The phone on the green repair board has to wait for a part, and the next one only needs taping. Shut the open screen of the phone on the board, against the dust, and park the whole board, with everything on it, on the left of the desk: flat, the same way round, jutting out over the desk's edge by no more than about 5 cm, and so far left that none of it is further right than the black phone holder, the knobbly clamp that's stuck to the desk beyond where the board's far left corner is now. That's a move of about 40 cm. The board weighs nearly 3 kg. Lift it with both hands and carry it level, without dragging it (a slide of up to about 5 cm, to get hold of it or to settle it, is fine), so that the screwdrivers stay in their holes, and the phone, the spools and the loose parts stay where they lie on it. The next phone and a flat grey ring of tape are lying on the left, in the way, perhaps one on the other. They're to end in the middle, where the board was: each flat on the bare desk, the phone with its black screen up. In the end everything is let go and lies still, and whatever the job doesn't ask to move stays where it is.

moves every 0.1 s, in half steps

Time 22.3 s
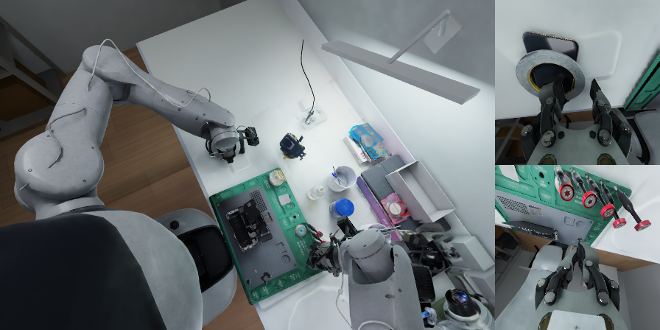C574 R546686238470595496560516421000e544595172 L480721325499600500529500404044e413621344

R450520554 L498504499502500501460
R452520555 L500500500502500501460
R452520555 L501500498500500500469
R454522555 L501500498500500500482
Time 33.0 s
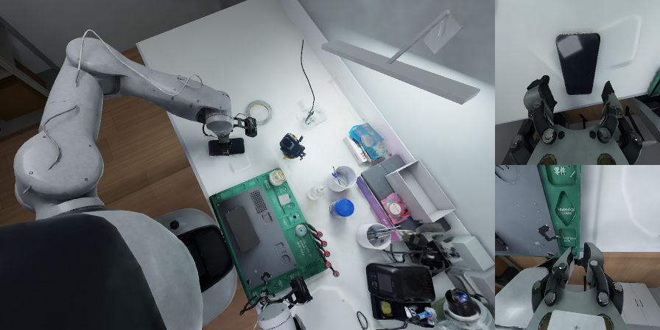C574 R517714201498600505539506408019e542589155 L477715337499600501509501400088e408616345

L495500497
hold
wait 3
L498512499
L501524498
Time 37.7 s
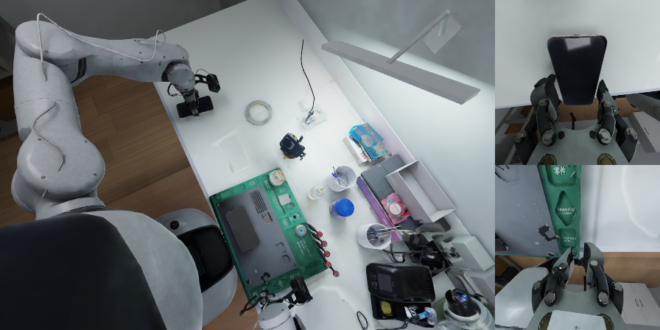C574 R517714201498600505539506408019e542589155 L442715377499600500532500405069e392604343

L463498545502492501490
L461500550500492500490
L450500563502490501490
L466500544502494501490
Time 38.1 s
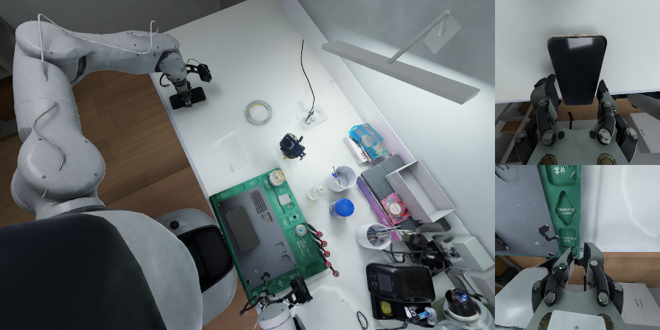C574 R517714201498600505539506408019e542589155 L434715387499600500537501407069e392604343

L468500540500494500490
L462500548498492499490
L451500561502490501490
L466500544502492501490
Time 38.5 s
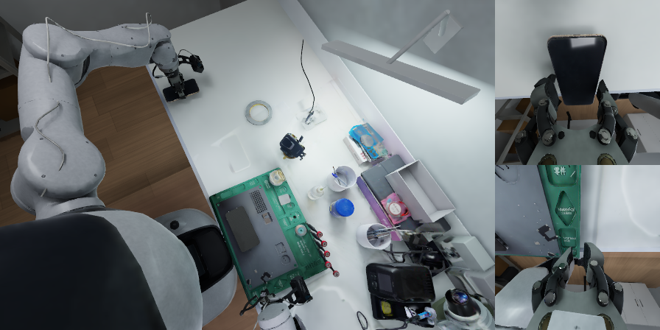C574 R517714201498600505539506408019e542589155 L427715396499600500541501409069e394606343

L474508532500494500490e505524498
L477516529501494498490e508532497
L475518528500494500490
L480514524
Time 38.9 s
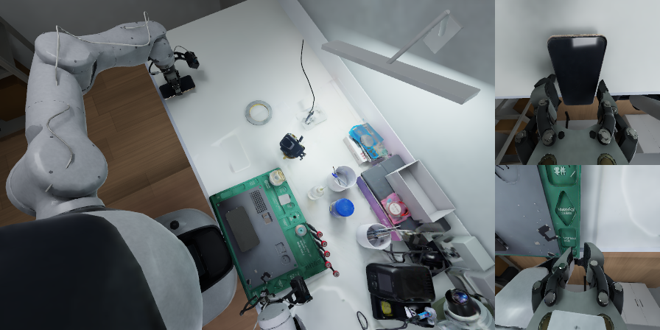C574 R517714201498600505539506408019e542589155 L422718402499600499544500410069e396611343

L490514515
L498516508
L501516503
L499512502
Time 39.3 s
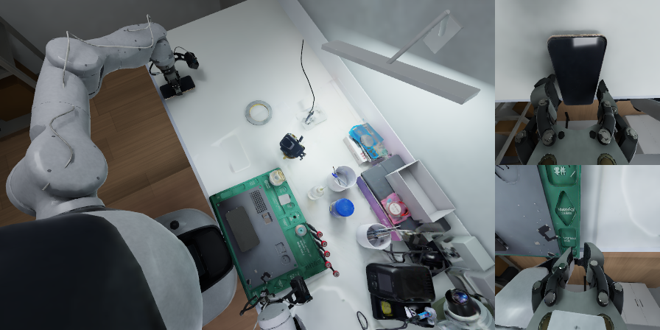C574 R517714201498600505539506408019e542589155 L421721403499600500544500410069e398614343

L496510503500498500490
L499512502
L499508502
L500506500
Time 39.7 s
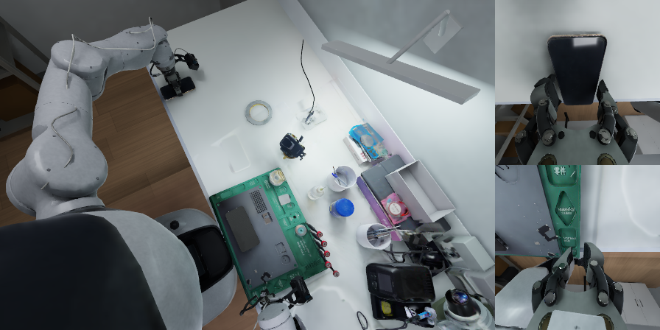C574 R517714201498600505539506408019e542589155 L421723403499600499545500411069e399616343

L499508502
L499506502502500501516
L497502501500500500516
L498498499500500500514
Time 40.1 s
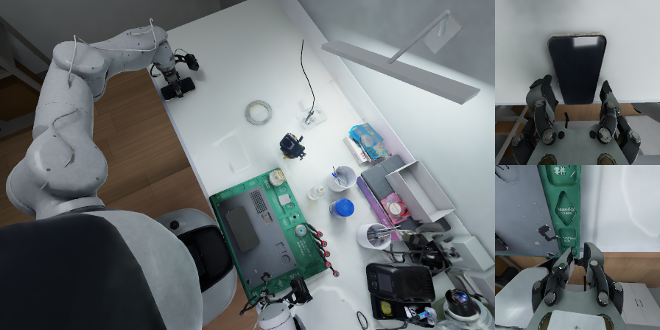C574 R517714201498600505539506408019e542589155 L421724404499600500545500411082e400617343

L500500500
hold
hold
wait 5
L501484498
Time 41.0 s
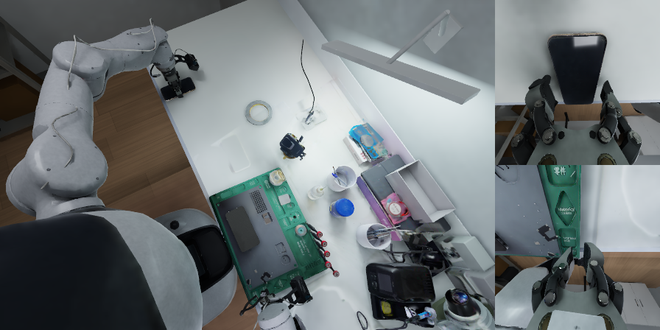C574 R517714201498600505539506408019e542589155 L421723403499600500545500411083e399616343

L501470498
L518458482501500498492
L535454464501502498492
L547470447499504497488
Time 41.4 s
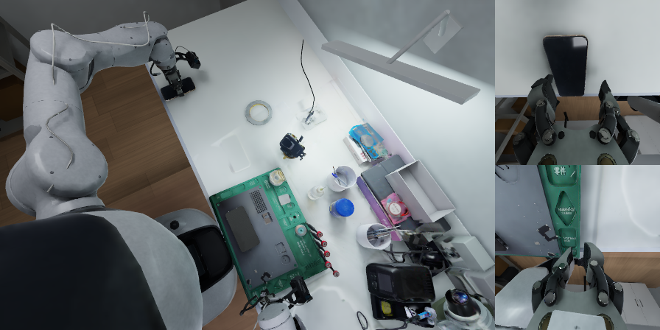C574 R517714201498600505539506408019e542589155 L426716399499600500545501411075e394609343

L549488444501502498492
L550498442501502498495
L532500460
L532500460499502497493
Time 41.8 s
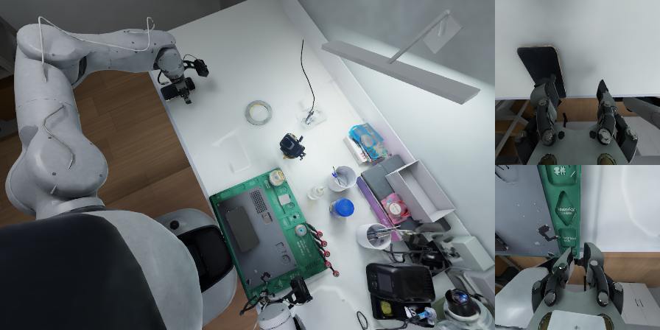C574 R517714201498600505539506408019e542589155 L434715389500600501544501410068e392605342

L539498455501502498493
L552500443
L537500460
L537498460499502497493
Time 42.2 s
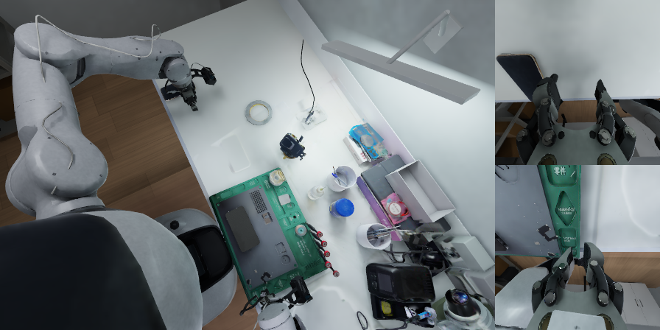C574 R517714201498600505539506408019e542589155 L442715380501600501544501410062e391604342

L543498452501502498493
L552498443
L537500460
L539500459499502497493
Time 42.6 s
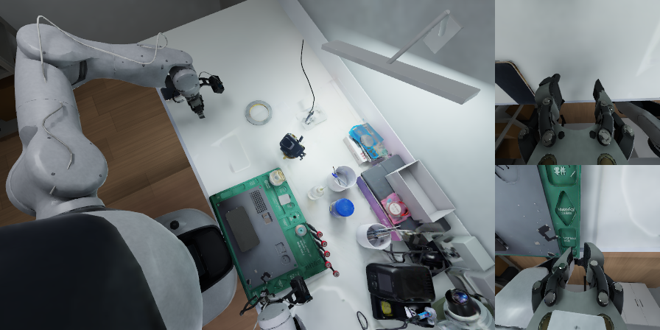C574 R517714201498600505539506408019e542589155 L450715371502600501543501410055e392605342

L545500453501502498493
L555500440
L538498458
L537498460501502498493
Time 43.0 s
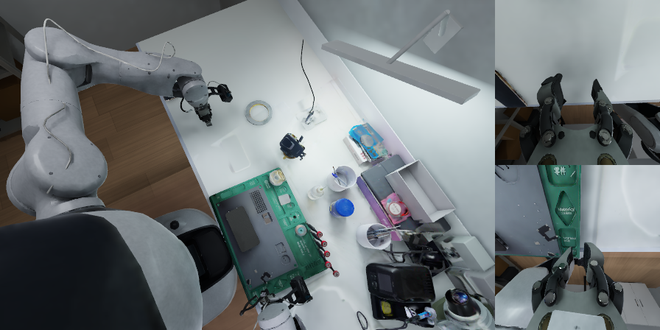C574 R517714201498600505539506408019e542589155 L458715362502600502543501410048e394608343

L544498454501500498493
L555500440500504496500e512534499
L539498461e506528496
L534502456499502497493
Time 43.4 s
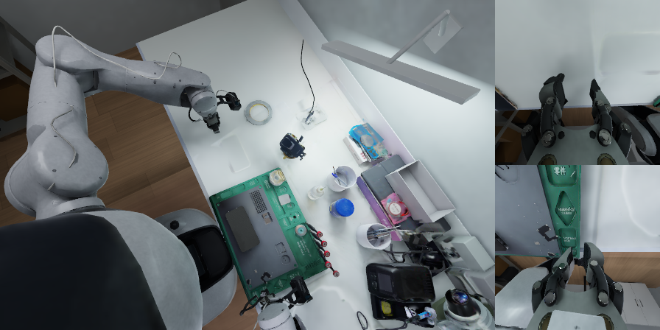C574 R517714201498600505539506408019e542589155 L466715354504600503542501409042e396613343

L541502451500500500493
L553500439
L539498459
L538500458499502497493
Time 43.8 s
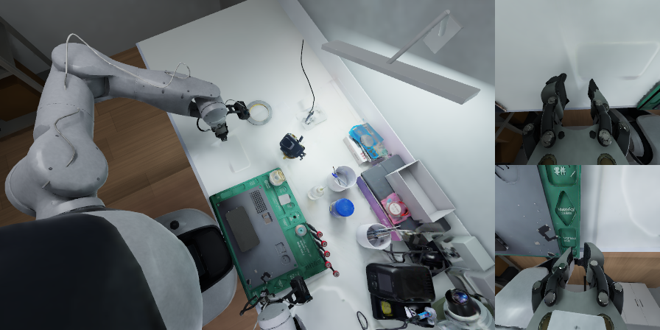C574 R517714201498600505539506408019e542589155 L474715345504600502542500409035e401618342

L543500452501502498493
L551500440
L536500457
L536500457502502496489
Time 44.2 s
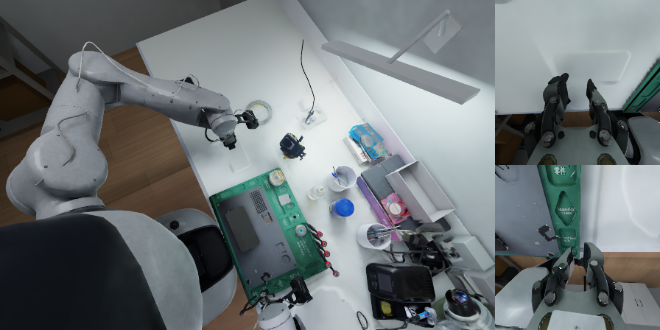C574 R517714201498600505539506408019e542589155 L482715336505600503542501409028e406624342

L543500452502502496489
L551500440499504497493
L537498460
L537498460
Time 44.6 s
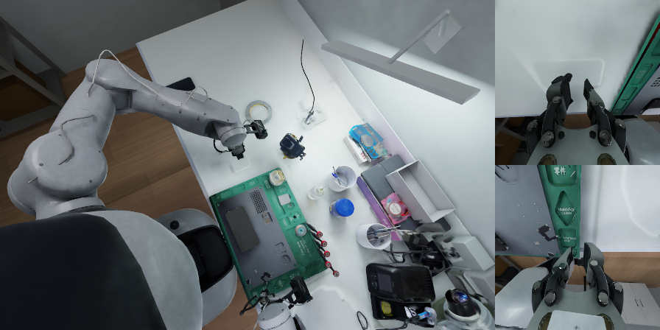C574 R517714201498600505539506408019e542589155 L490715326506600503541500409020e413629340

L542500454
L552500443501502498500e546536482
L536500462e531526486
L535502459
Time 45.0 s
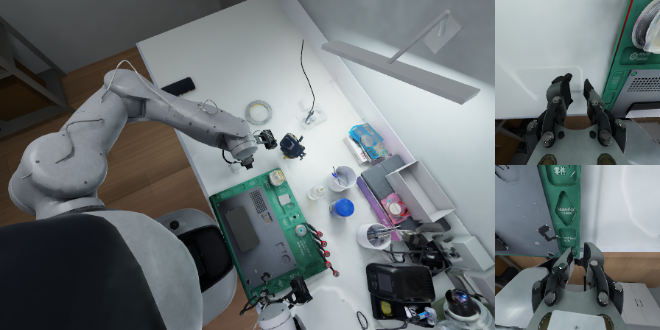C574 R517714201498600505539506408019e542589155 L498715317507600504540501408020e421634337

L537502460
L539502455
L530502470
L526502479501502498500
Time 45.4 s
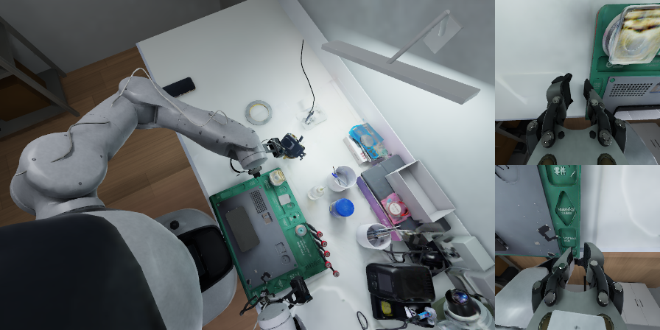C574 R517714201498600505539506408019e542589155 L505716310507600504540500408020e428637335

L525502485
L522502486
L518502491
L514502493
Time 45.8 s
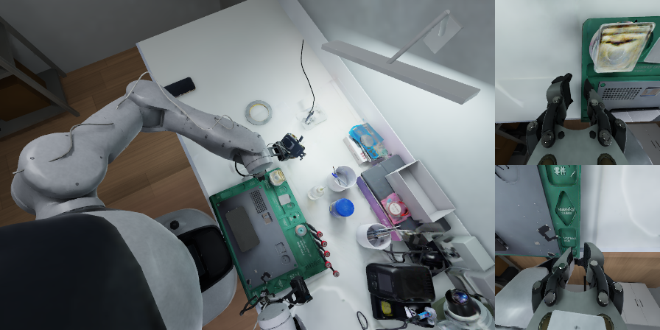C574 R517714201498600505539506408019e542589155 L509716307508600504539500408020e432638333

L512500494
L506500496
L507502499
L511502501e514490502
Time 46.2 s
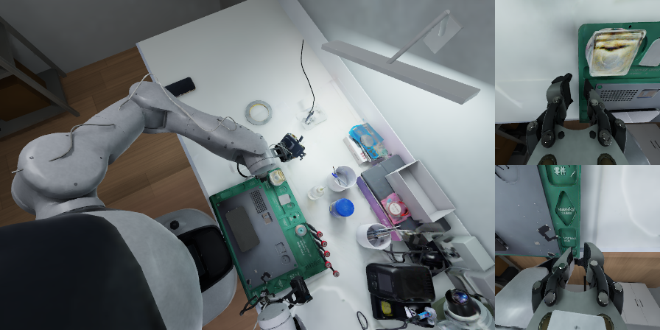C574 R517714201498600505539506408019e542589155 L511716306508600504539500408020e434638332

L513500502e516490503
L510500502
L504502500
hold
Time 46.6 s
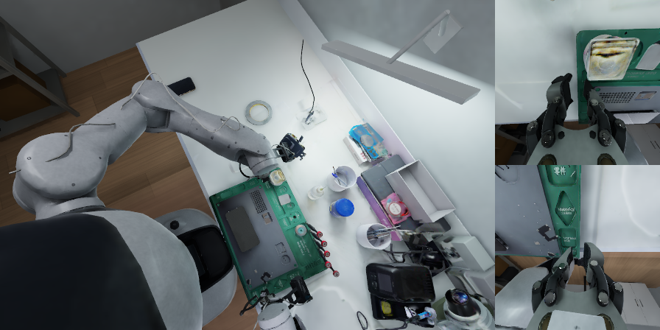C574 R517714201498600505539506408019e542589155 L512716306508600504540501408020e436638333

hold
hold
R500506500 L502502501
R499510502 L503504499
R501516503 L503508499
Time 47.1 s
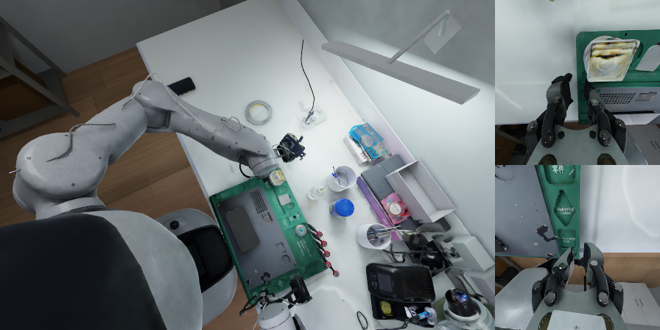C574 R517715200498600505539506408019e542590156 L513717306508600504539501408020e436638332

R503516504 L503508499
R502514501 L501510498
R501510503 L501506498
R501510503 L499508497
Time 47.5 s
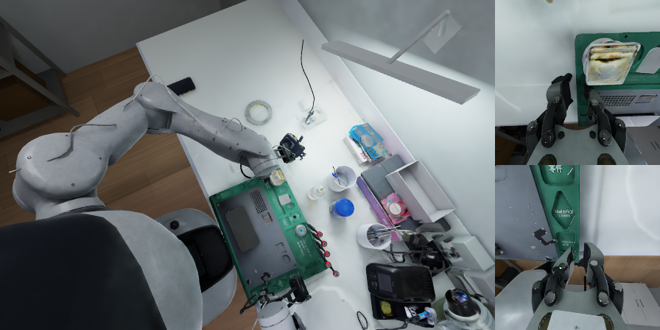C574 R517717200498600505539506408019e543592157 L513718306508600504539501408020e436638332

R501510503 L500510500
R501512503 L498512499
R501510503 L498510499
R501508503 L498508499
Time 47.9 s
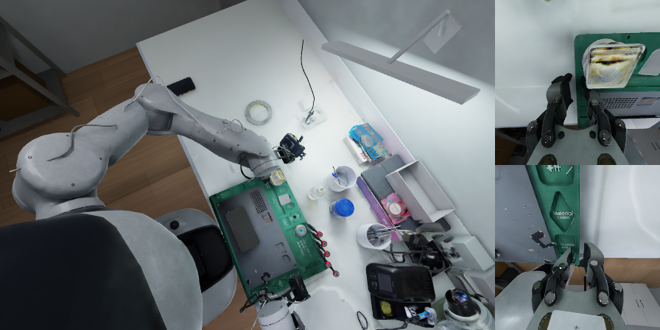C574 R517719200498600505539505408019e543594158 L513720306508600504539501408020e437639331

R503504504 L498506499
R503502504
R504502502
R504502502
R504502502
R503502504
R503502504
hold
R504502502
hold
R504502502
R503502504
R503502504
R504504502503500499489 L497502501500500500490
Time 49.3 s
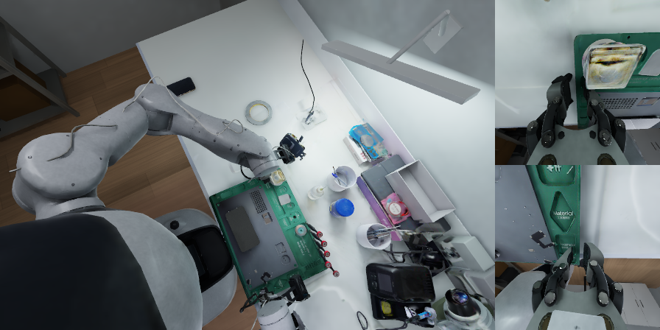C574 R517719201498600505539506408016e543594158 L513720306508600504539500408017e437639331

R504504502503500499489 L497502501500500500490
R503504499501500498486 L497502501500500500484
R504504497499500497489 L498502504500500500489
R505504498499500497489 L499502502499500502491
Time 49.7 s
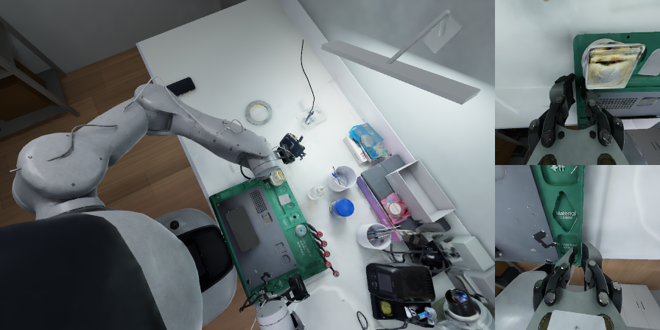C574 R517719201498600506539507408012e543594158 L513720306508600504539500408009e436639331

R505504498498500499489 L499502502500500500491
R504504497 L499502502500500500491
R503500499 L501498498
R500496500 L503496495
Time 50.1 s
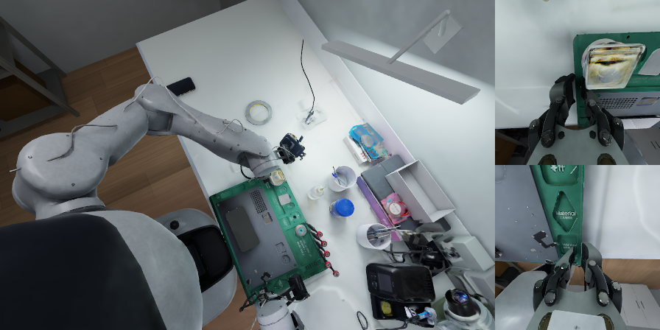C574 R517719201498600506539506408009e543594158 L513720306508600504539500408009e436639331

R496492503 L499492493
R489490508503500499494 L495488491
R482486509502500501494 L487482494
R479482512502500501494 L486478498
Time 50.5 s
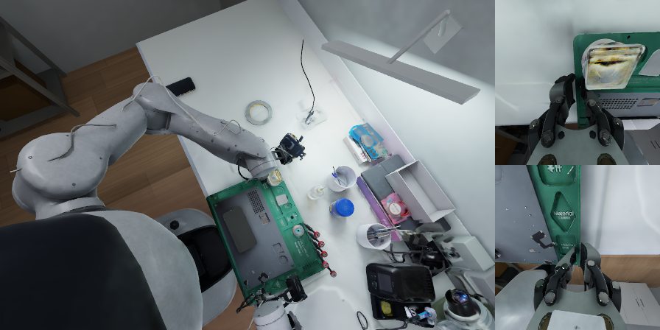C574 R514718200498600505539505408007e543594158 L510720305506600504539501408009e435639332

R477484520 L485478504
R476486526 L484480510
R477490535 L482482520
R478492542 L483484527499498497491
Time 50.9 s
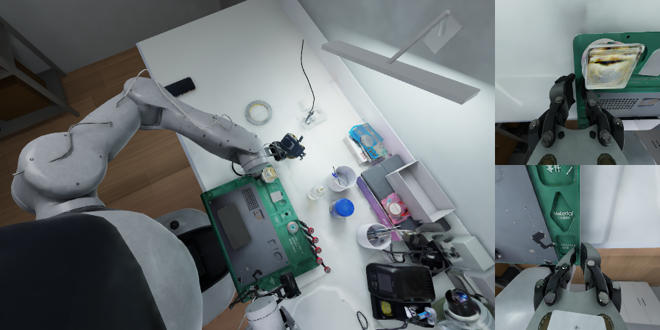C574 R509716204498600504538505408007e543596160 L505718309506600504540501408009e430637335

R479494548e504506548 L485486532
R481496553503496499494e503504555 L487486536
R485496555504496497494 L488486539
R483496554 L490486540
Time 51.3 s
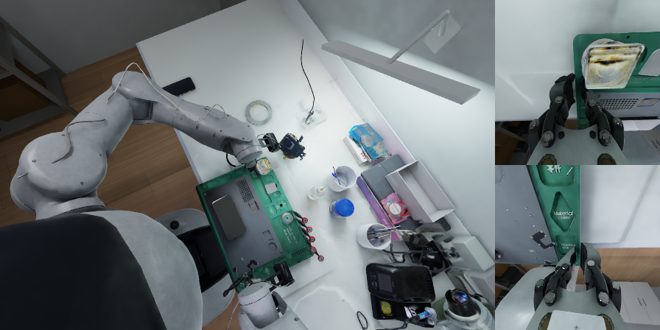C574 R505716212498600504539505408007e544598169 L500718317506600504540501409009e424634337

R481496553 L488486539
R483498554503496499494e496500556 L486488538
R483498554e493496561 L488488539500498496491
R485496555 L488486539
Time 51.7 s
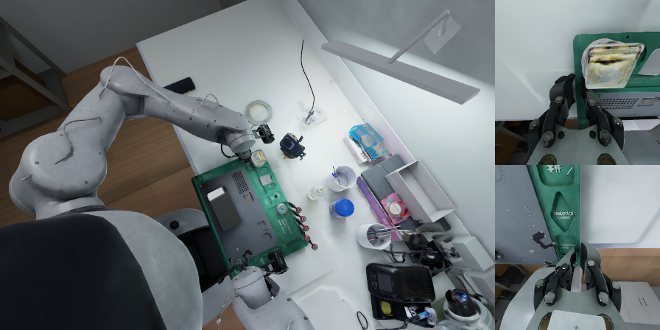C574 R501716220498600504540505408007e543599179 L495718325506600504541501409009e418631339

R484494557 L490486540
R482494556 L490486540
R482496556 L488488539
R482496556504496500494e485494555 L487488540499498497491
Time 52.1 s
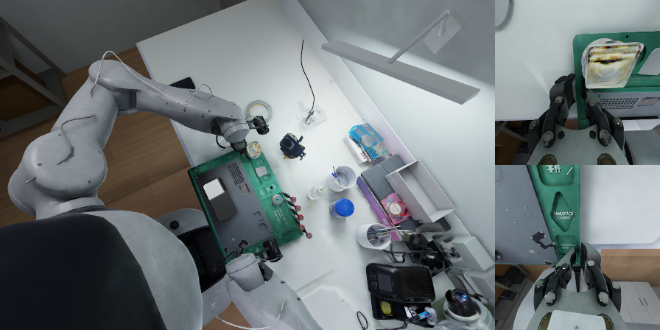C574 R497716228497600504540505409007e542601186 L491718333506600504541501409009e413628341

R482496556e481488558 L487488540
R484494557 L487488540
R485494555 L490488540
R487496551 L492490536
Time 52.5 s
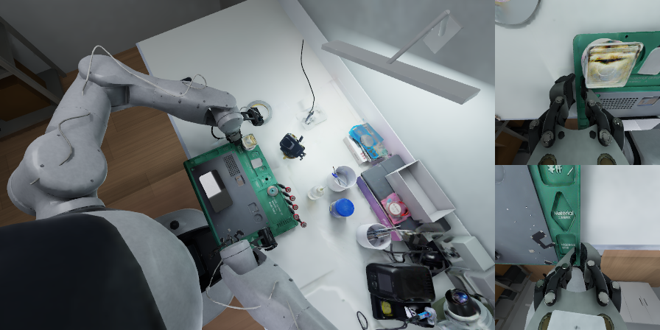C574 R494716236497600504542505409007e539601195 L486718341506600504542501409009e409625341

R491496538 L498490523
R493498534e485488532 L500492518
R493498532e483486536 L501494516499498497491
R497498530 L502494514
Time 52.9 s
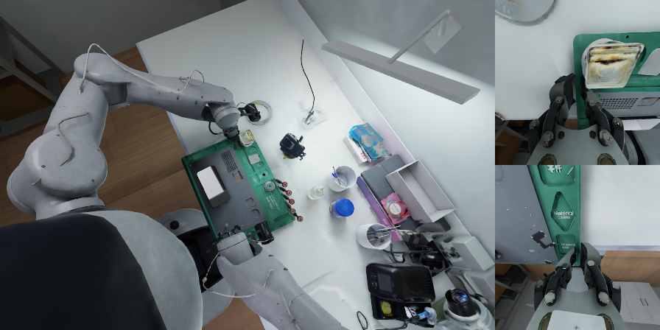C574 R492717240497600504542505409007e536601200 L484719345506600504543501410009e408624342

R499500526 L506494512
R498502523 L507496508
R499500521 L506494505
R500500518e490492515 L507494503
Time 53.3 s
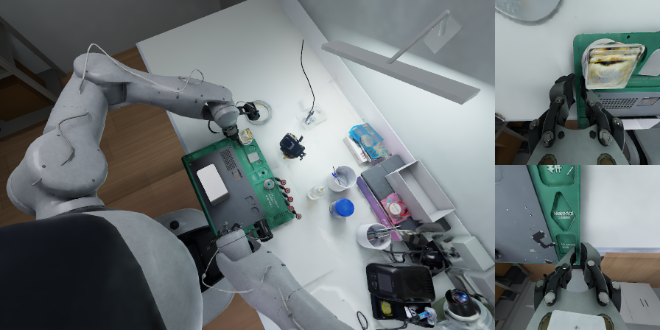C574 R491718242497600504542505409007e535601202 L483720347506600504543501410009e408624342

R501502516e490490515 L509496504
R503500512 L510496502
R504500511 L508494502
R505500509 L508494502
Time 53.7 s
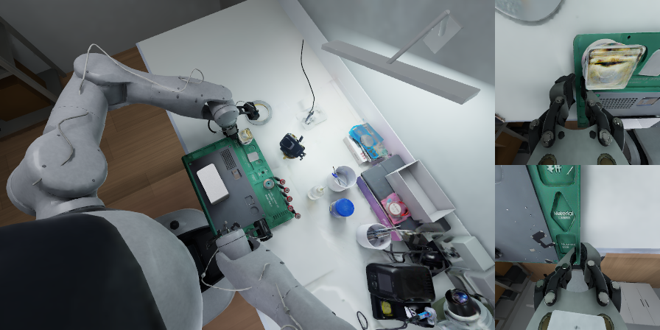C574 R491719242497600504542505409007e534600204 L483720347506600504543501410009e408624342

R505500507 L508496502
R505500507 L507496503
R505500507 L507496503
R505500507504498497514 L507496503502500496514
R505500507504498497513 L507496503502500496510
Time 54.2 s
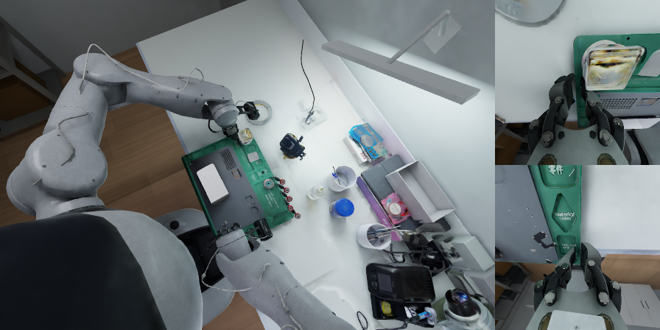C574 R491719243498600506542506410013e534600204 L484720347507600504543500410014e407624342

R505500504501500498511 L505496503501500498508
hold
hold
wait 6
R498500499504500502500 L498500499498500504500
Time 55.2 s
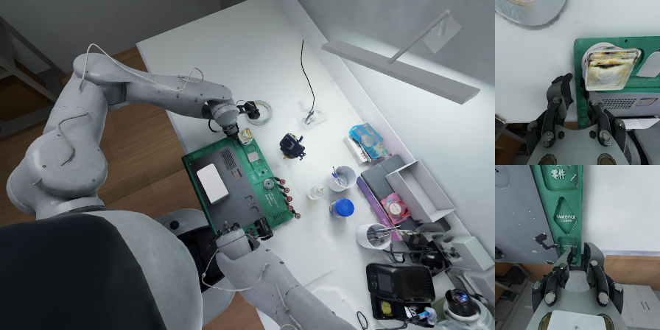C574 R491719243498600506543507410019e534600204 L484720347507600504543500410019e408624342

R499500497507500503500 L496500498496500509500
R499502493510500507500 L495502497495500511500
R499502493512500508500 L493504497494500513500
R499504493507500503500 L495506497496500509500
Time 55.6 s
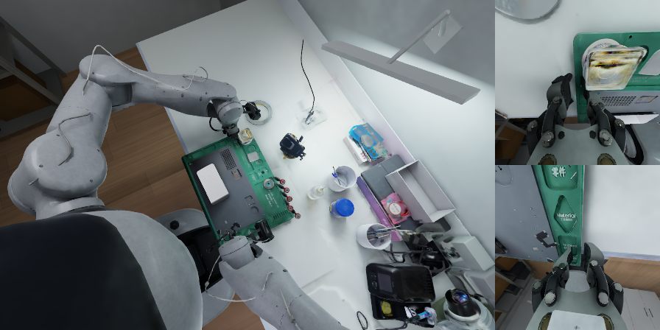C574 R491719243495599513543514411019e536600200 L483720347500600501543500410019e410625342

R500504496 L498506499
R498504499 L497504501
L497504501
L498502499
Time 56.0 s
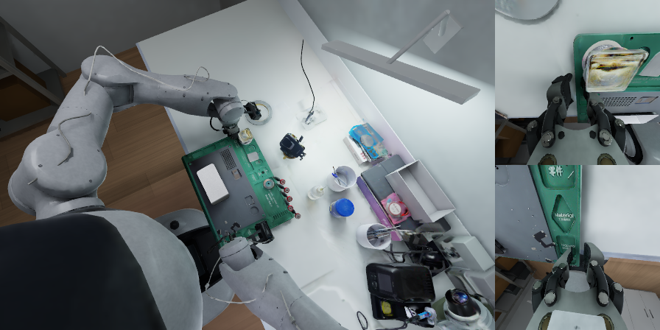C574 R491719242495599513543514411019e537601200 L483720347500600500543500410019e411626341

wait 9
R496502498
R493502497
R493502497502500501489 L498502499500500500490
R493502497501500503489 L498502499500500500490
R495502496499500502493 L497502501500500500493
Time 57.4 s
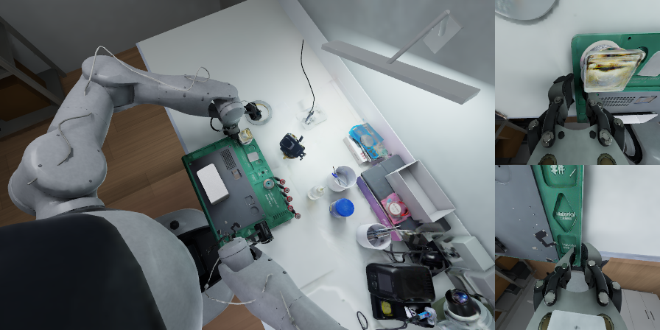C574 R491719243495599514543515411010e537601200 L483720347500600500543500410013e411626341

R498502495 L496502503
R498502495 L496502503
R498502495 L496502503
R497502496499500502491 L496502503501498503487
R497502496499500502491 L496502503
